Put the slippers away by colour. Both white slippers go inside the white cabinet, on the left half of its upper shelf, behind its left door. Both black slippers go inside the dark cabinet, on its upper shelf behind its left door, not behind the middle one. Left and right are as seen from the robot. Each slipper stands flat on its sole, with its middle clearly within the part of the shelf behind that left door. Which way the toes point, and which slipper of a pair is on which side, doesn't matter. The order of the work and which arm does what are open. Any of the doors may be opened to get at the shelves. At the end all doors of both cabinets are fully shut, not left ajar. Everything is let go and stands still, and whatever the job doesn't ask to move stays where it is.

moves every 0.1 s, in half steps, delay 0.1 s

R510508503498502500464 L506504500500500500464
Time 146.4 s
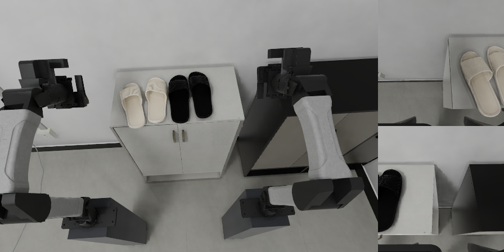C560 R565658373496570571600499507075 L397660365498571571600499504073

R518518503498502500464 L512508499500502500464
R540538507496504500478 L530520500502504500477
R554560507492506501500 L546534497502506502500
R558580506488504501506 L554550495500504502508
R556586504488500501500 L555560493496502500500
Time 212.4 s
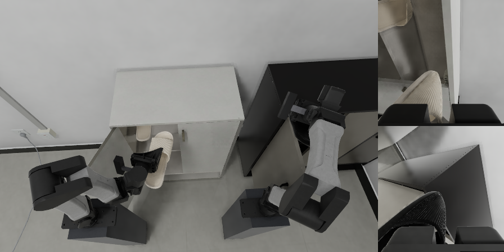C560 R612679365515574565531434568002 L468710342520523595510403522003

R505488486501500488498 L498466498505496478497
R505488486501500488498 L498468498505496478497
R505488486501500488498 L498468498507496478497
R505488488501500490498 L496468498507496480497
R506492492501500492498 L496472498505498484497
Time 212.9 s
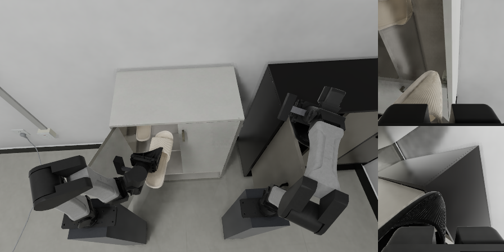C560 R612678364516573566529433568002 L468709342520522595505402521003

R506498494498502494498 L498482498505498490497
R506502496 L498486498502500494497
R504502498 L500488500
L500494500
L502496500
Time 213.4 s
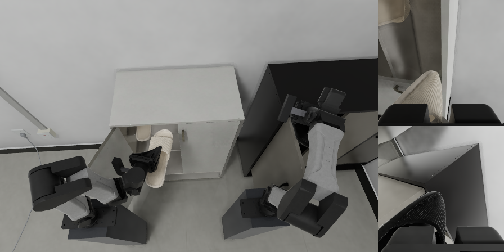C560 R612678363518573566527432568002 L467707342520519596500402520003

hold
hold
hold
hold
hold
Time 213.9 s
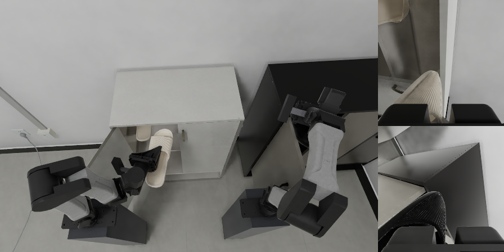C560 R613678363519573565527432568002 L467706342520519596499402519003

R512504497 L502508502
R523510491498502502498 L500512504498500502497
R541526485 L501526512494496504497
R555540481496500502498 L499542522492494505497
R559554486496496504498 L498554530490492507497
R560558504500492504498 L501556542490490505497
R559556520504488502498 L509544547490490501497
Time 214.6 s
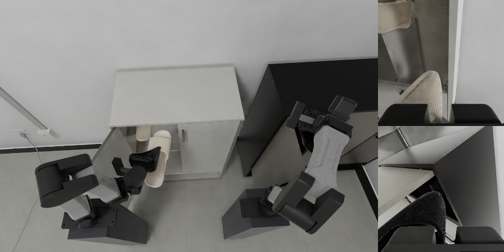C560 R622685356522577560533436570002 L465712344515523596503403523003

R558554528508486501498 L513538549492490497497
R560552540514482497498 L511538549492492497497
R559550550518482497498 L507548549492492501497
R561548556522482495498 L505550548492492501497
R560544564526480496498 L507546551494492500497
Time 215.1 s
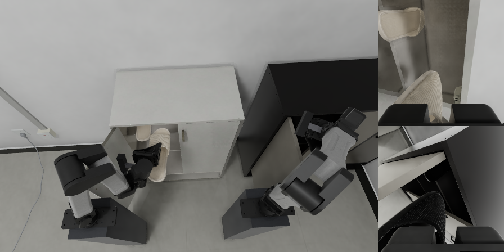C560 R634700356517579559533439571002 L465719353508528596503404528003

R560542570530480494498 L507542553494492498497
R560538572532482494498 L507540553496492498497
R557538576537480492498 L505540552496492498497
R557534578539480492498 L505544552496492500497
R555532578541480491498 L505544552496494500497
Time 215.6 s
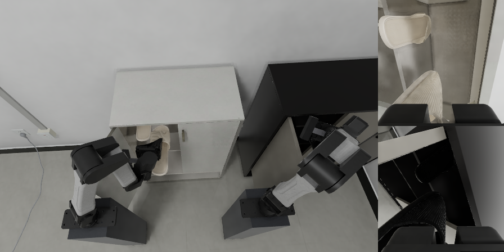C560 R644713364512572569530431566002 L464727362501531595502405531003

R553530580543478491498 L503546552496494500497
R555526584547476487498 L503548552496496500497
R557520584547476485498 L501548552496496500497
R559512588549474481498 L503548552
R562502590554472475498 L503548550496498500497
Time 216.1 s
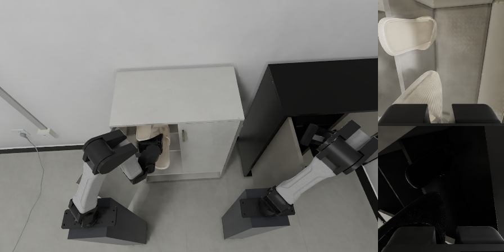C560 R651730373504560580528422557002 L463734371495533594500406533003

R560500592554472471498 L503548550
R552506590552470469498 L503550550
R545508585548470469498 L503552550
R535508586538474470498 L503554552496504504497
R524508588530480474498 L505552552496504504497
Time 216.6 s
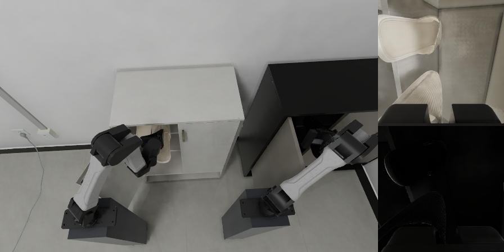C560 R659741386498541591515410541002 L462740381493534594498406534003

R516508589524482475498 L505550552496504504497
R504514596517486481498 L503552548496504504497
R492524600513488487498 L501554542496504506497
R490530592508492493498 L498556538496506506497
R498526570508496495498 L498550528496506506497
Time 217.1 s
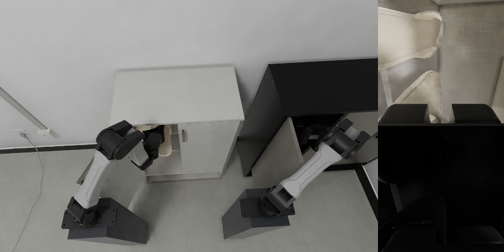C560 R662747401495534594503406534002 L462745391493533594497405532003

R505518550508500497498 L499542520496504506497
R510508529506502498498 L501532512496504506497
R513500519506502498498 L506526506496504504497
R509496515506502496498 L502528504496504504497
R507496514506500498498 L500530502496504504497
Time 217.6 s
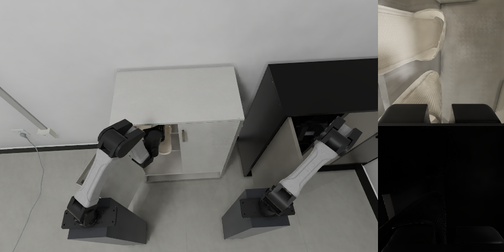C560 R661751407494533594502406534002 L462747394493533594498406533003

R505498514506500498498 L500530502496502506497
R505498514506500498498 L500530504496502506497
R502500526508500499498 L497528516
R498506534506498498498 L496524526500502504497
R494508558508498499498 L495518552504500502497
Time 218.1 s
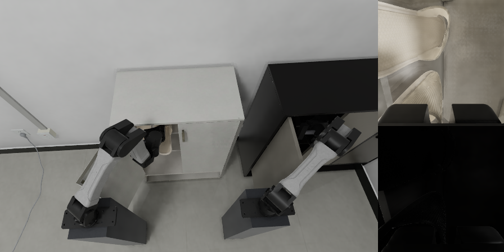C560 R663751409495531595501405531002 L462750395494533594499406533003

R491508576508500501498 L495518572508500503497
R492508588510500501498 L495516584510502503497
R494506568508502503498 L496512562508502503497
R496506564510502505498 L498508560508504504497
R500508564510504507498 L502506564510504505497
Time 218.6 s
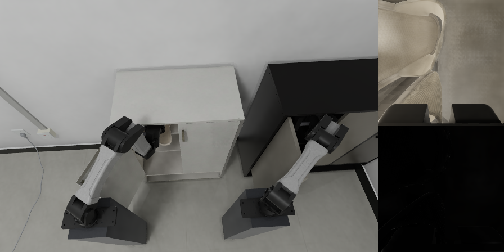C560 R661751425494525597499403525002 L460752410493527596498404527003

R503510548508504504498 L505506552510504505497
R498514528504504506498 L500510530504502504497
R493520510497502508498 L497514508
R498522502498502506498 L502516500
R498522498498502506498 L502516498
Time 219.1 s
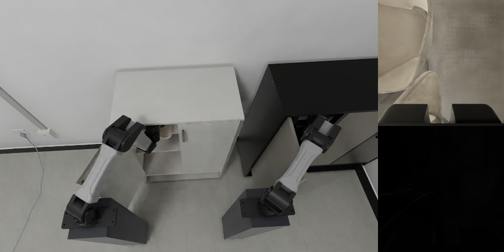C560 R661750433495519598499402519002 L461751418494521598499402521003

R496522498496500506528 L500516498498502504527
R494522498496500506528 L500518498498502504527
R494522498496500506523 L500516498498500504523
R496518498 L498512498
R496516498 L498508498
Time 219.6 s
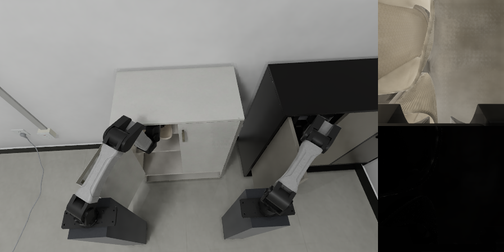C560 R661751433495519598500402519031 L461752418494522597500402522031

R498512498 L498506498
R498510498 L498506498
R498508500 L498504498
R500506500
R502496498498498500500 L500490498500498498500
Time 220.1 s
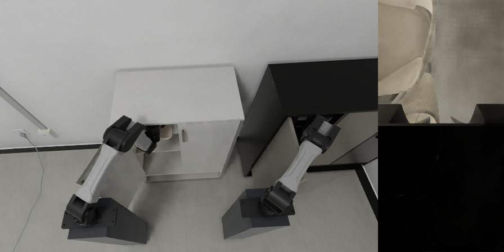C560 R661752433495519598501402519030 L461752418494522597500402522030

R502484496500498498500 L502480498502496496500
R504468492500496496500 L505470488502494494500
R509452487502494494500 L505460478500494494500
R509448458498494494500 L503456450496494494500
R506438436494494494500 L507444428494496494500
R515422425495494490500 L513428425497496490500
R523408421499496486500 L515418429501496488500
R521412421501496486500 L511420427501494488500
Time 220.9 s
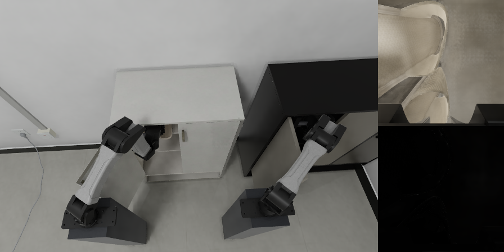C560 R659754425493525596504403526030 L460754407493529595502404530030

R509424422499494488500 L503428426501494490500
R501428422499492490500 L497428424498494494470
R497424422501492492500 L491426425496494496470
R497420424500494494500 L486426429496492498484
R493420427496496502470 L474432432488494507500
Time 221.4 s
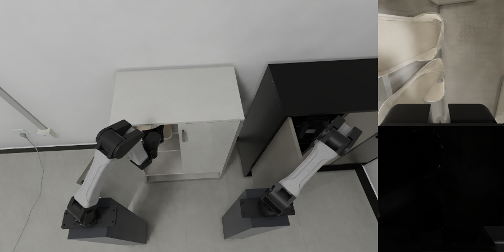C560 R661746407494530595504405530030 L461745390494534594502406534000

R485422427491500509470 L458448431479496517500
R471426428487504521484 L442460428472498526500
R462430429482508529500 L434470428468500534500
R458438431480512537500 L431480425463504540500
R458446431477516541500 L425488423461506544500
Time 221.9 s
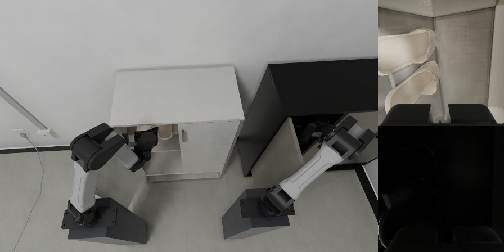C560 R657735395494536593514408536000 L456732379491541591510410542000

R456456431475522543500 L419492425459510543500
R458466433475524543500 L421500425459512541500
R466478442478522537500 L434512432464512536500
R467484452480518531500 L446516436466512530500
R469490456482516525500 L454518441468512528500
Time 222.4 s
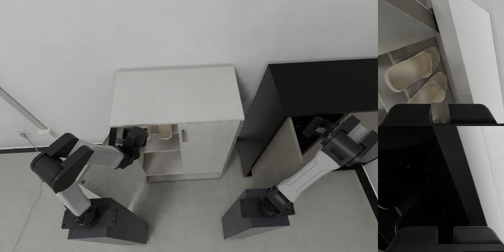C560 R652726387495544590535416543000 L446724373486550586526418552000

R467490458485516521500 L455512447472512524500
R468486466487514517500 L459506453477510519500
R472482472489510513500 L465504458479510515500
R473480476491508511500 L468504460481508513500
R476480474493508512500 L472504460483508513500
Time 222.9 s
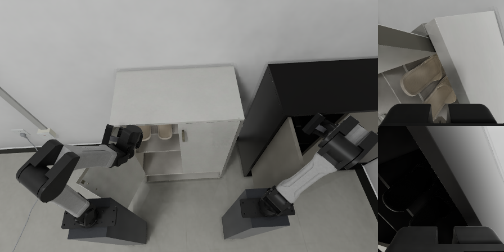C560 R648726383497550586547425546000 L440724369484557581537428559000

R476482474493508512500 L474502462485508511500
R477484479494506508500 L480502467487506509500
R477484481494504506500 L480500471490504507500
R479484481496504506500 L482502471490504505500
R481484481496504504500 L486500475492504503500
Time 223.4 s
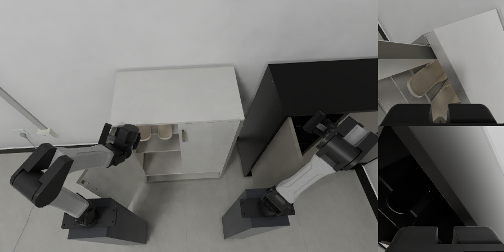C560 R647724382497553585552428546000 L438723366484560578543433561000

R483484481 L487498477492502503500
R485486483 L489500477494502502500
R485486483 L489498477494502502500
R485486483 L491496479
R487486487 L491500481
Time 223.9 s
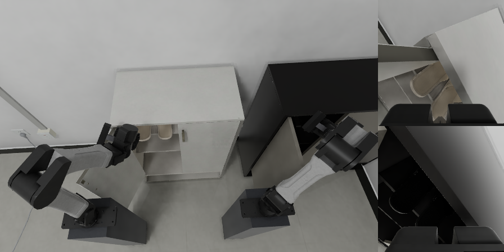C560 R646724381498554584554430546000 L437723365483562577544435562000

R494490494 L491508483
R498496498 L491516485494500504500
R498502498 L495512492
R498504498
hold
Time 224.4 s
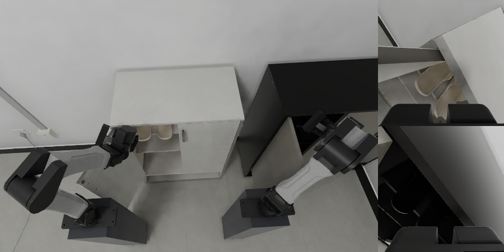C560 R645722379498554584554430546000 L436723363483563576545437563000

L502498504
L502498502
L502498502
L502498502
L502498502
hold
L502498502
L502498502
L502498502
hold
hold
L502498502
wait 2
R492494497498502504500 L492488501498502504500
R482488495496506508500 L482480499496504508500
R465476490491512515500 L462460496489510513500
R449468483487518521500 L444442490483516519500
R455474481487518521500 L452444491483518519500
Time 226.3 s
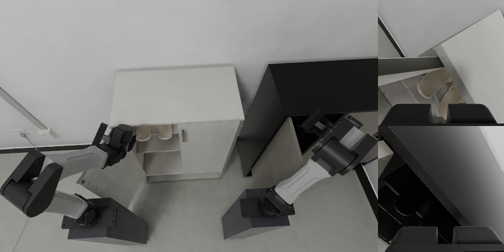C560 R642720379498556583558433546000 L432721362482564575548440563000

R453480475485522523500 L455442485481522521500
R452490467480526527500 L453452475477524523500
R452498465480524527500 L452460473475522520500
R444490462480526529500 L446458470475522520500
R439486458478530531500 L444456468475524520500
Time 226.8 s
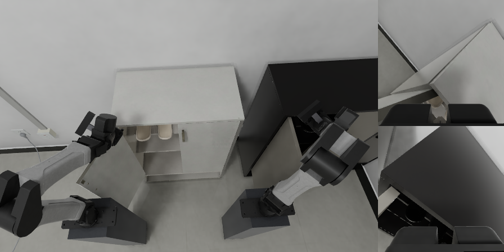C560 R633712377501560580569442543000 L421710362480567572559450563000

R429484453478532533500 L432462464473524520500
R425482451478534533500 L426468461471524520500
R425488445478536533500 L425484457469524520500
R428494441476538535500 L427498453467526518500
R426500437476540535500 L431510448465526514500
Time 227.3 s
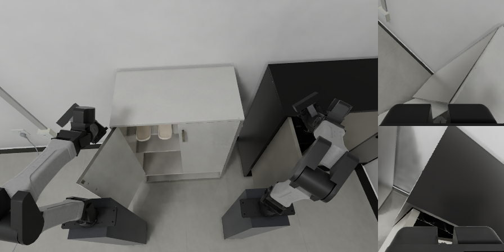C560 R620704372504567574583456535000 L405705358476574564569467564000

R426504435474540534500 L435516448467526512500
R424510433474540532500 L439518450469526508500
R426516431474540532500 L443524450470526506500
R428528427474540530500 L445532446468526504500
R433536424472542530500 L450542443466526504500
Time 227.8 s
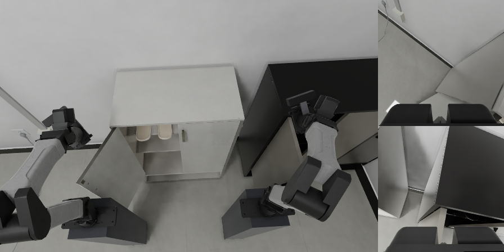C560 R605700364506574567594473521000 L389709349475582552577484562000

R437548422470542528500 L454552437464526502500
R443554422470542526500 L456556431462528500500
R451560423470542524500 L465560420462530498500
R457560423471542522500 L474562412462532496500
R461560425473544520500 L503554414468536494500
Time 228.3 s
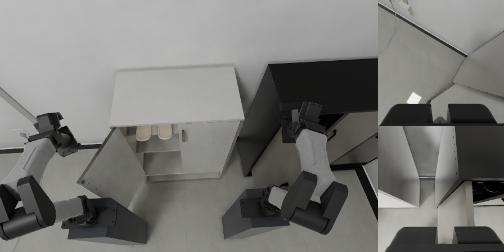C560 R593707353507583555599489505000 L378715342476588542583495556000

R463558427473544518500 L525542417472540494500
R473556428475546518500 L553526429480540493500
R480554431475548516500 L566510440488536495500
R506542442481550513500 L575500451494536496500
R525528453485550509500 L579500451494536494500
